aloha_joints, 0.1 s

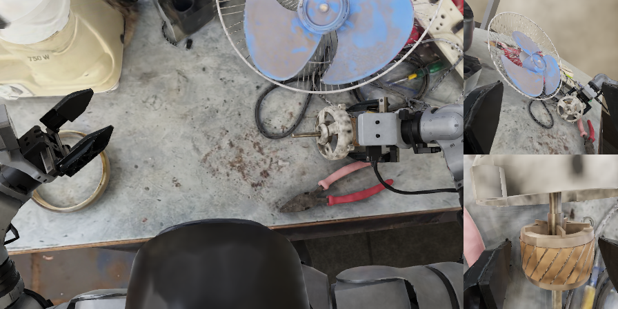R joints -11 -72 10 5 18 -11 68, 242 -226 26, 19 57 -80, 98 -4 21, 71. L joints 2 56 40 -22 -89 49 -39, 251 163 208, 57 -81 12, -76 -46 47, 80. Camera 96 0 657, 19 -2 -98, -8 -100 0
[0.029, 0.972, 0.694, -0.382, -1.562, 0.862, -0.684, 1.00, -0.198, -1.256, 0.177, 0.092, 0.320, -0.193, 1.186, 0.89]

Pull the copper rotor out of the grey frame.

[0.029, 0.972, 0.694, -0.382, -1.562, 0.862, -0.684, 1.00, -0.203, -1.250, 0.184, 0.088, 0.312, -0.191, 1.183, 0.87]
